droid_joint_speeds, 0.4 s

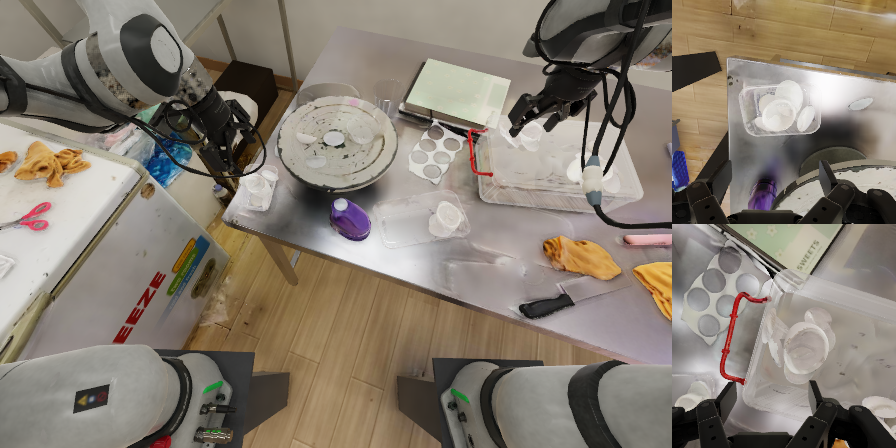R joints -6 4 -6 -126 1 131 -24, 532 -418 187, 3 0 -100, 19 -98 0, 77. L joints 13 -1 -18 -137 -23 132 -69, 473 211 158, -5 -27 -96, 98 -18 0, 89. Camera 52 -16 688, 44 3 -90, 3 -100 -2

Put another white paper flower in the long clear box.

[-0.04, 0.14, -0.03, 0.23, 0.02, -0.09, 0.00, 0.15, 0.00, 0.00, 0.00, 0.00, 0.00, 0.00, 0.00, 0.00]
